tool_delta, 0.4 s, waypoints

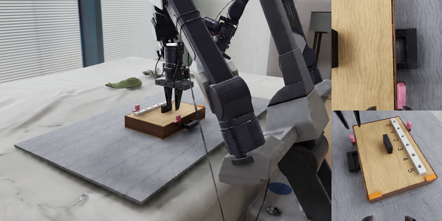R 159 257 1205, -41 87 -28, -56 1 83, 31. L 29 320 998, 2 100 4, 79 1 -61, 25. Camera 436, 0 32 95, 100 0 0

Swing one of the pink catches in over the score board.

R500500500500500500501 L495511499499495500501
